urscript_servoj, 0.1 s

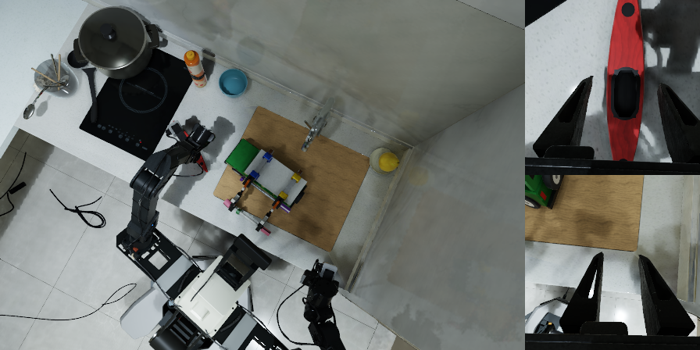R joints 50 59 -40 -1 -34 2, 297 -202 202, 67 25 -70, 34 -94 -1, 30. L joints 8 88 -52 11 24 -64, 318 445 53, 13 48 -87, 96 -28 -1, 57. Camera 237 8 1458, 12 10 -99, 65 -76 1
servoj([0.8708, 1.0213, -0.6901, -0.0195, -0.5884, 0.0313]) # right
rq_move(173) # right
servoj([0.1367, 1.5360, -0.9070, 0.1999, 0.4265, -1.1231]) # left
rq_move(100) # left

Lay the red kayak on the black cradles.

rq_move(171) # right
servoj([0.1439, 1.5545, -0.9019, 0.1723, 0.4149, -1.1251]) # left
rq_move(97) # left
